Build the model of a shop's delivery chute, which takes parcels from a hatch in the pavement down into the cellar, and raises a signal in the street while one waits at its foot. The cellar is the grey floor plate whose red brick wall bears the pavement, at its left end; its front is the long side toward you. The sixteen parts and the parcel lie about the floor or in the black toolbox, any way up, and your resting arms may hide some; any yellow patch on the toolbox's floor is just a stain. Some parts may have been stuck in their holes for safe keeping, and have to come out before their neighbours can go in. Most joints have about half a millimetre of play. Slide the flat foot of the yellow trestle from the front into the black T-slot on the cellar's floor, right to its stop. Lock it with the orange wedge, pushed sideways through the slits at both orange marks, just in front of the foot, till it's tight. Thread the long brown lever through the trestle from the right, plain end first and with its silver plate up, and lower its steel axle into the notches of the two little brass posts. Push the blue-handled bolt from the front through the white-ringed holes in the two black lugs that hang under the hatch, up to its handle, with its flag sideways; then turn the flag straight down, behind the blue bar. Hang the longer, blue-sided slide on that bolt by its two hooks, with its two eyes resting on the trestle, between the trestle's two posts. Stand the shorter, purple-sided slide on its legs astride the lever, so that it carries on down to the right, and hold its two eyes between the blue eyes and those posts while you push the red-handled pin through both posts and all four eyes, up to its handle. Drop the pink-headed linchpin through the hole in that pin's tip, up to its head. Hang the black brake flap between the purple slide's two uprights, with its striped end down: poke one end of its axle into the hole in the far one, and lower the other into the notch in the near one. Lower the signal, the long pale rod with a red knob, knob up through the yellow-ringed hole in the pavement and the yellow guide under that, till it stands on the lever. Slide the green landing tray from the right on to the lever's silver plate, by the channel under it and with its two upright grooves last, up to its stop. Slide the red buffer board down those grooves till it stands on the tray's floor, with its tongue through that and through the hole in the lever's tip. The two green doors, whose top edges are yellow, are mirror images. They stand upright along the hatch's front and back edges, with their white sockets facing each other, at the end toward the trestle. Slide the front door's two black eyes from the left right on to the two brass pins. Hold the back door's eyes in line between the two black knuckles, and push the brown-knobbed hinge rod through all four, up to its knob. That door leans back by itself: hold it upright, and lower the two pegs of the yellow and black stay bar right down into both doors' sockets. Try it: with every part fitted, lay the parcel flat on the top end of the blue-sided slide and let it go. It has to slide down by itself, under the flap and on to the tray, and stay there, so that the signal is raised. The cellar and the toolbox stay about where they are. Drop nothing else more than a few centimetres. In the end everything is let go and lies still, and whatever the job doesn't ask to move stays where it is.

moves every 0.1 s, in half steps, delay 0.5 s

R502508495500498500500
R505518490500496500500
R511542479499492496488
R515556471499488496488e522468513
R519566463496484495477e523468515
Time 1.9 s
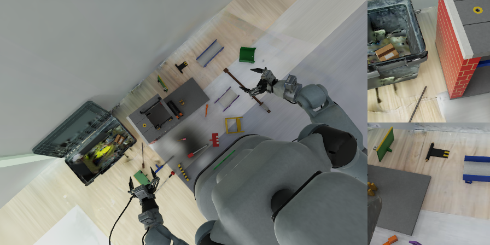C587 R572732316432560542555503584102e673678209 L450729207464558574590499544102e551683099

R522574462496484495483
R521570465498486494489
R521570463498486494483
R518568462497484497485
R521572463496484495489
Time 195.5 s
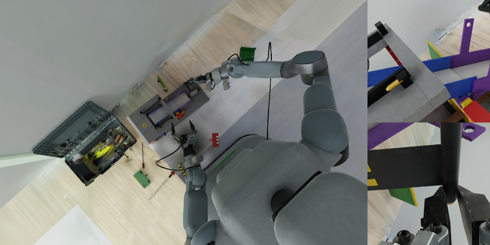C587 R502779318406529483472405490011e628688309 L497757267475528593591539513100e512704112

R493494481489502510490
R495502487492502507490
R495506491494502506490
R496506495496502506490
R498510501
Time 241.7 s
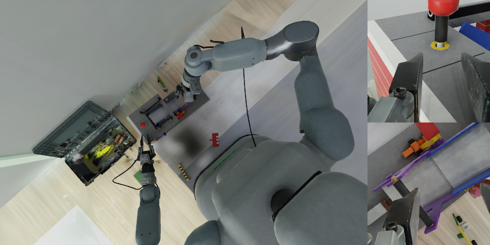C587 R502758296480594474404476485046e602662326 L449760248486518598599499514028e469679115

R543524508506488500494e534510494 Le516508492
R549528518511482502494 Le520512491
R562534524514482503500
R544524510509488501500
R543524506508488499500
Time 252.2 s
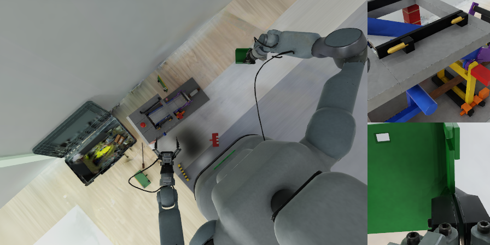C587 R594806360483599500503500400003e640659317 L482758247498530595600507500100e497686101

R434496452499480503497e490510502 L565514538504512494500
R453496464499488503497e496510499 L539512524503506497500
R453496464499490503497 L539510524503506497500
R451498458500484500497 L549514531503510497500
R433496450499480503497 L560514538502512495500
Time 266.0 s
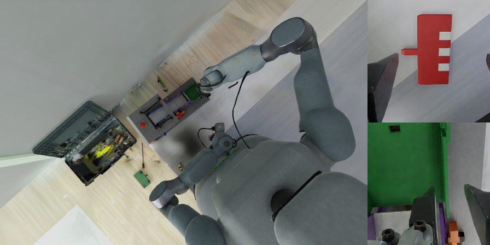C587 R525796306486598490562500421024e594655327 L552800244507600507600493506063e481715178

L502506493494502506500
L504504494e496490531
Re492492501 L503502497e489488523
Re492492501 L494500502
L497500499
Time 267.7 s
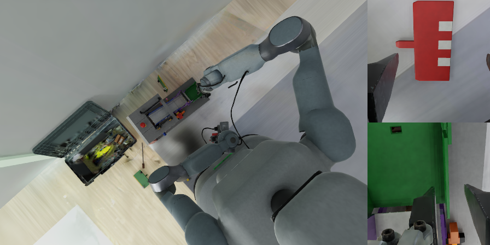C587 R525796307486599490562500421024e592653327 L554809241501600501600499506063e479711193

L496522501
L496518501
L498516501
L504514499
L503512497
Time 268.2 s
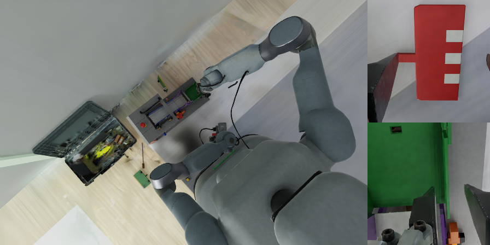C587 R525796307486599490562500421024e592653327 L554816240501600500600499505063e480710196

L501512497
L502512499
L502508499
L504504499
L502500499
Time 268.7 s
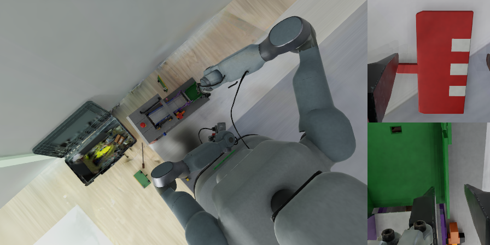C587 R525796307486599490562500421024e592653327 L553820241500600501600500505063e481710197

hold
hold
L502500499501500497460
L502500499501500497460
L499502498500500500460
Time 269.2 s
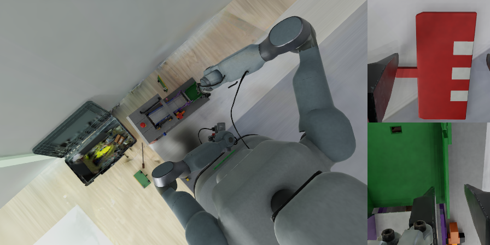C587 R525796307486599490562500421024e592653327 L553821241500600500600500505063e481711197

L500500500500500500462
L500500500500500500462
L500500500500500500462
hold
hold
hold
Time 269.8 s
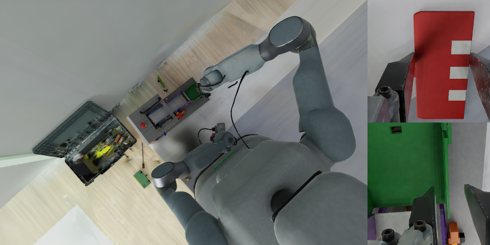C587 R525796307486599490562500421024e593653327 L553821241501600501600499505039e481711197

hold
R507496495499502503500 L500496500
R514490491498504505500 L500492500
R532480478493508509500 L498478501
R542472468490512514500 L497466503
R553468459488516515500 L497458510504498499490
R556466454486516516500 L499458515505496496490
R552468456486514516500 L498464513506496494490
R552468460489514517500 L497466522510494492490
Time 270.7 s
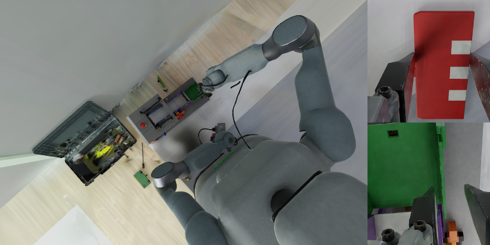C587 R529794305480597488558502419024e602652327 L553819240501600501600499506039e480710196

R553466459487514517500 L496468525512492491490
R558466456486516516500 L496466529511490490490
R538480469493510509500 L498478518506494494490
R537480467491510510500 L494482525510492492490
R543470465488512515500 L495482534514490486490
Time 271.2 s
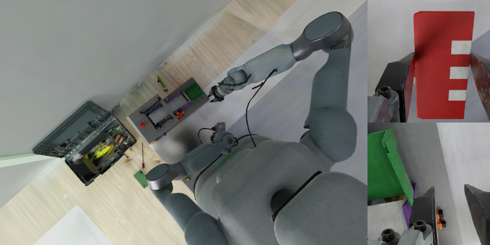C587 R540787298466592483547502412024e623649325 L553811243505600505600495509039e476708195

R562470460486516516500 L488482536516488486490
R556466456485520518500 L488478545520484484490
R556464456486522520500 L492474548521482482490
R542476468490516514500 L493482532514488486490
R532476471491518516500 L494482536515488484490
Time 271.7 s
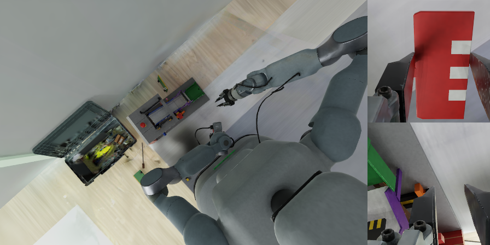C587 R551779291452586481537499407024e644645317 L552805250513598515598485515039e470706190

R525466476491524522500 L492476550522482479490
R529472475489528523500 L484470550524480479490e492500443
R518474481492528524500 L489466546524480479490e498502441
R515476482491528522500 L493460541526480478490
R517478483491528522500 L495454534526482478490
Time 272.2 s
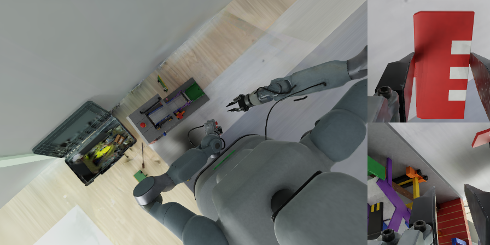C587 R561771284435574482521496402024e662641304 L550800260524591533592468523039e465703181

R515478484491528522500 L496448523525484476490
R515480482491528522500 L495442521525484476490
R511478479493526511500 L495440517526484478490
R507490483495514504500 L499464509517492488490e511504460
R500492487497504503500e514504486 L501490497505498496490e510506480
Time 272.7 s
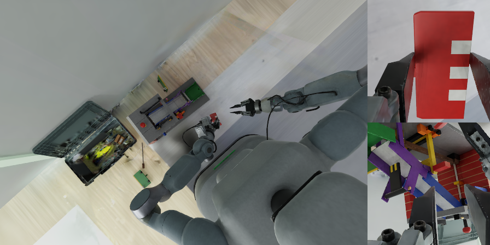C587 R564762281417555498497491400024e666640300 L548790273532575558579445528039e464702168

Re511502490
R503502497
hold
hold
hold
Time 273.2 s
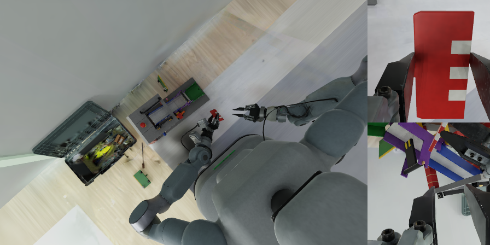C587 R566757278412547510481486403024e664643303 L547779276536559572567430524039e464702159

hold
R504498492499500498500 L499492503503498497490
R507496485498502494500 L499484504506496494490
R518492468496506489500 L499468509513492489490
R525488453493508486500 L498454513519488482490
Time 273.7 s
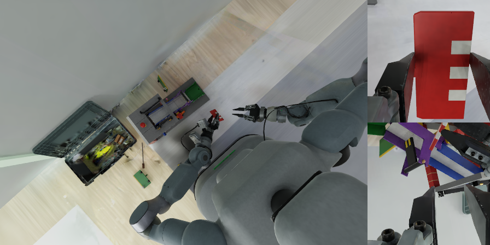C587 R566758278412547510481486403024e665643301 L547779276536559573567430524039e464702157

R531484438489512483500 L498450513521488482490
R533482433491512480500 L496454512519488482490
R527484439492510484500 L496466508514490486490e520510472
R524484449491510488500 L495466508516490486490e524512472
R524484449491512488500 L494456513519488482490
R516488467494510496500 L493468511514490486490
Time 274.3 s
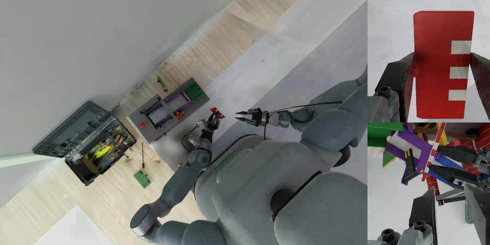C587 R571756271418556514474486404024e666641300 L547770279536544582557419518039e466702153

R502490487496508508500 L498480505510492492490
R489498523502506518500 L501492502505496496490
R483506542505502526500
R470508558512500521500
R481508537510500509500
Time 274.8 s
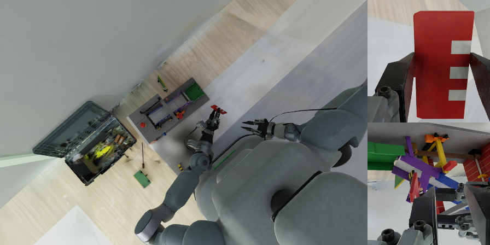C587 R577752259426565517464483408024e666640300 L546759282533525591543410509039e469704148

R492502513e510502488
Re512496487
R504502501
R506502500
R504502501
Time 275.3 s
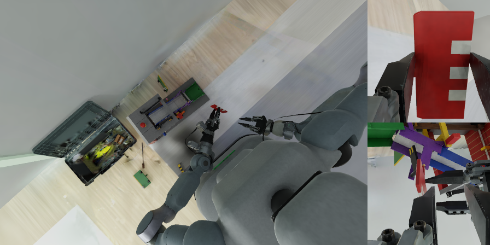C587 R571752267417551522465483408024e665645301 L546758282531523592542410508039e471705147

hold
hold
hold
R493500492
R485498482499500498500
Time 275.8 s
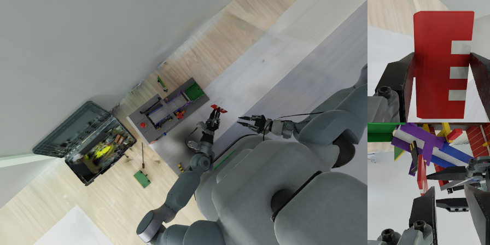C587 R571752267417551522465482408024e666646300 L546758282532523592542409508039e471705147

R471494466499502496500
R461492457
R466492476498502507500
R479496506499500515500
R498506541502500518500
R501508555507500512500
R509510537503500509500
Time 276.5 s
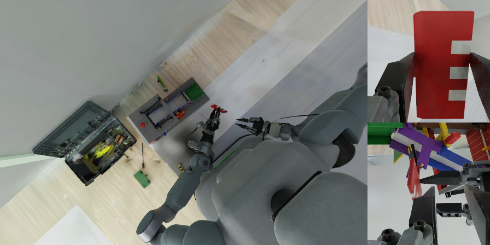C587 R567752262418552523464484408024e666650300 L546758282532523592542409508039e471705147

R508504529501500515500e595486364
R511506530499500515500e605492332
R521510552501504515500e599490332
R538516571505506509500e584484344
R547518577508506504500e565482368
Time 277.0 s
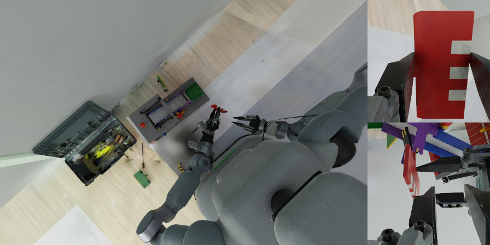C587 R564752268413543524466482408024e669653295 L546758282532523592542409508039e471705147

R543516567507506502500e543486402
R526512544506504500500
R502504518503500503500
R495504510e510514456
R491504510e512518440
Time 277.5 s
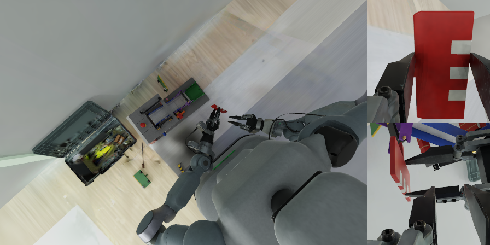C587 R561752271408532521470475408024e680656277 L546758282532523592542409508039e471705147

R491504512
R495502508
R497500503e503506484
Re503504484
hold
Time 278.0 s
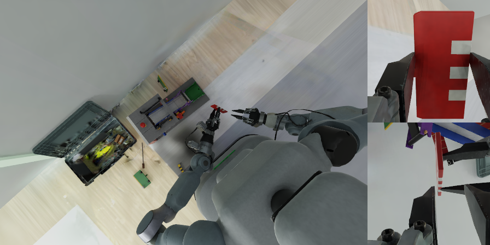C587 R563754277408531523469477408024e685656264 L546758282532523592542409508039e471705147

hold
hold
hold
R492502503
R486504503498502501500
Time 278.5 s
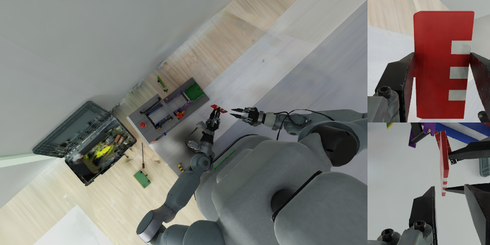C587 R563754278408531524469478408024e686658257 L546758282532523592542409508039e471705147

R471506508e500536447
R464508507e498546437
R474502516
R478502514501502502500
R477506508e494528470
R476504504e492530465
R486500507
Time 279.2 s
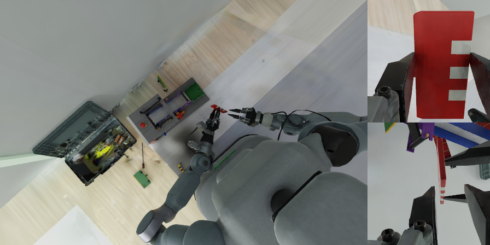C587 R559757278408532524468476408024e685662252 L546758282532523592542409508039e471705147

R489500510
R488502507
R484502504e493520481
R485504501e494520477
R491502505
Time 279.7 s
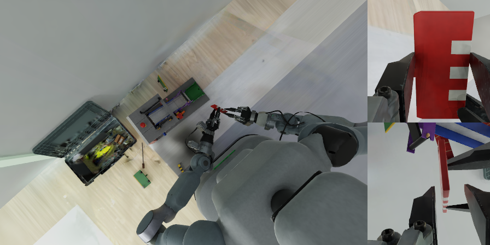C587 R554757280408531525467476409024e684669245 L546758282532523592542409508039e471705147

R492500507
R489500506
R491500505
R496500501
hold
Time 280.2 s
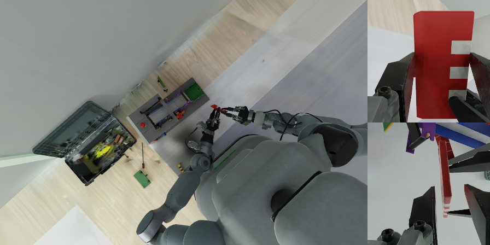C587 R551758281408531525467476409024e683672242 L546758282532523592542409508039e471705147

hold
R497500499500500500476
R499500498500500500476
R498500501500502500485
hold
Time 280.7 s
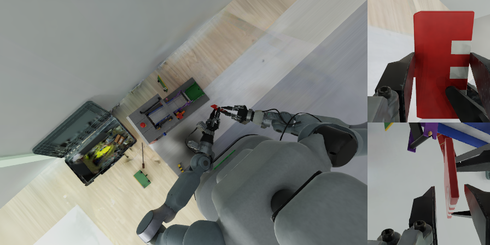C587 R550758282408531525467476408024e683673242 L546758282532523592542409508039e471705147

hold
hold
hold
hold
hold
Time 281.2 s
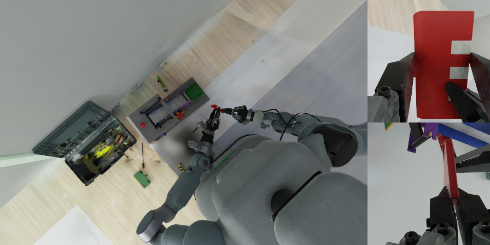C587 R550759281408531525467476409005e683673242 L546758282532523592542409508039e471705147

hold
L500500500500500500516
L500500500500500500516
L500500500500500500514
L500500500500500500505
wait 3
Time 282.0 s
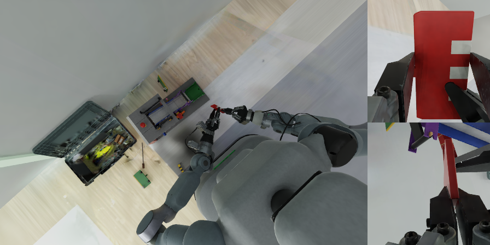C587 R550759282408531525467476409005e683673242 L546758282532523592542410508050e471705147

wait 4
L498498494
L497498491
L490496474
L485494459
R500502500 L475498456497496503519
R499502503 L469500462495492508519
R491514516501506496496e493518486 L461508480494486513531
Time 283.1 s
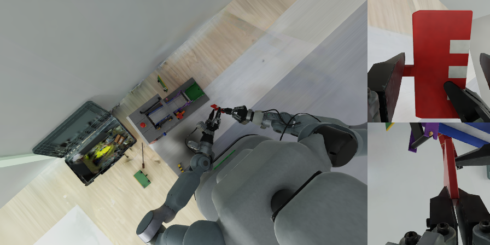C587 R550759282408531525467476409005e683673242 L545757282532523592542409508054e470704145

R485526529500510489496e488530483 L454516495493480515521e515502477
R475534543500516487496 L452526515492478518524e527520492
R468536552499520485496 L451530530492476518514
R472526540498516490496 L463522526494482513508
R472526540500514489496e475542513 L468522522494484513500
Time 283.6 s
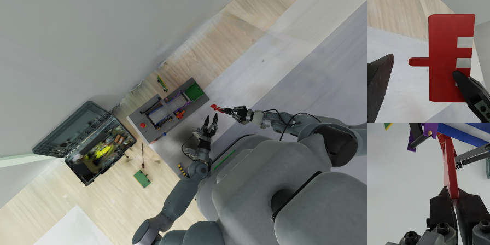C587 R549760282409532526465477409005e681675241 L537757274524527593546412513077e469700140

R470538547499518485496e468550518 L464526524493482515500e538530505
R465540551498520484496 L463524528492482513500e546536505
R477524532499512492496 L475520513494488506500
R476524534501512491496 L481516511496492508500
R476542545498518484496e455552516 L479518512495490510500
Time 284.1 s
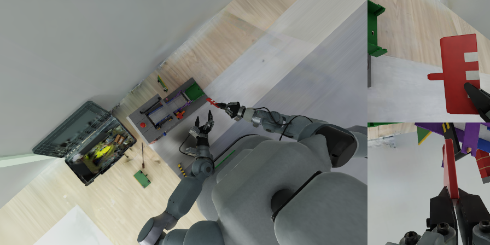C587 R543770294420545540448482416005e675687238 L526763280501535594556422529101e474705141

R466542553498520484496e442562523 L476518515495488508500e534522507
R476524534501510491496 L483510511498492505500e530516495
R477528532499512492496 L488512502497494503500
R479544542499516485496 L490512502
R469540545499516485496e437552519 L491508505499496503500
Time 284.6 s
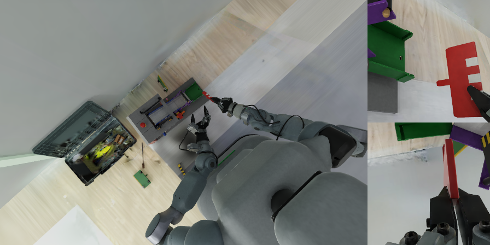C587 R538778303431554549436487424005e667697239 L520767284489539592559428537101e480710143

R483524530499510492496e463528526 L492506503e519508495
R487522522500508494496 L498504501e520506491
R490528520499508492496 L499506496
R488528519500508494496
R492522518501506496496
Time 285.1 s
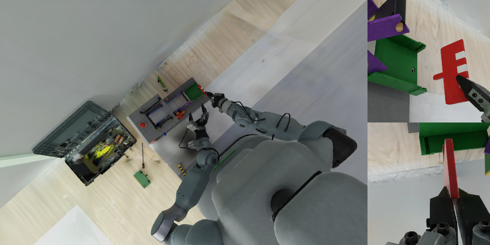C587 R532786313445561557426495433005e655709241 L517769286483540590559431541101e485713144

R496518512501504496496e483508519
R500516511501504496496e489506521
R498514507 Le514504491
R499516504 Le514504491
R499516504499502498496
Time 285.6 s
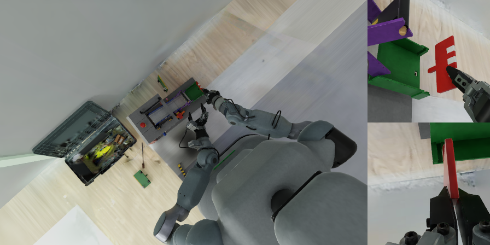C587 R528791317451563560422498438005e647715244 L517769286482540590559431542101e487714143

R499512504
R501510502
R503512503
R503510501
R500504500
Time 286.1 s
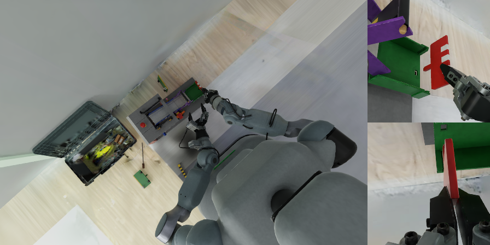C587 R527794319453564561421499439005e644716246 L517769286482540590559431542101e488714142

hold
Re499500509
Re500500511
R503502503
R503502503
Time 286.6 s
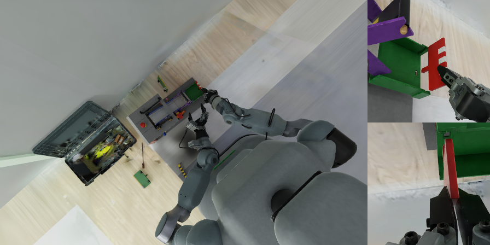C587 R528796319453564561420500439005e643716247 L517770286482540590559431542101e489714142

R503502503
R503502503
R503504503
R503504501
R500506500
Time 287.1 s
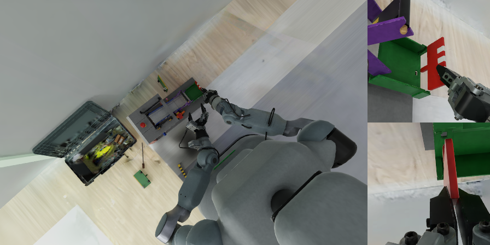C587 R527796319453564561421500439005e643716248 L517770286482540590559431542101e489714142

R500508500
R500508500
R497508497
R494506496
R494504494
R494502496
R497502497
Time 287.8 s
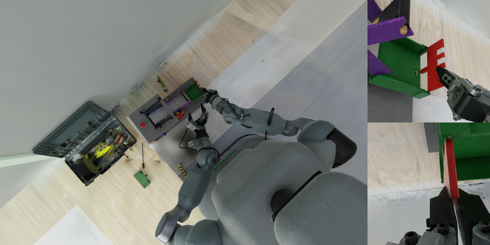C587 R528797320454564561420500440005e643716248 L517770286482540590559431542101e489714142

R499502498
R500504500e502498510
R500506500e500498513
R501508502
R500508500
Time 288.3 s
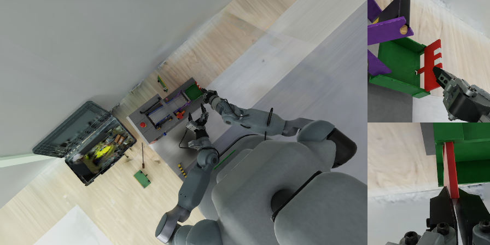C587 R527798319454564561420500440005e642717248 L517770286482540590559431542101e489714142

R502506499
hold
hold
hold
hold
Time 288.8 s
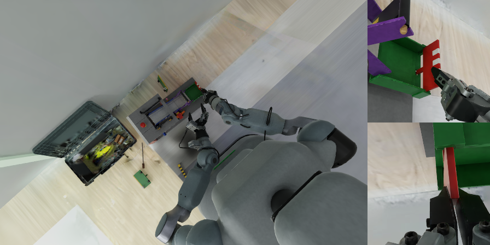C587 R527799319454564561420500439005e642717249 L517770286482540590559431542101e489714142

R499502498
R500504500
R500508500
R500512500
R500508500
R498508501
R498510501
R497508499
R499506498
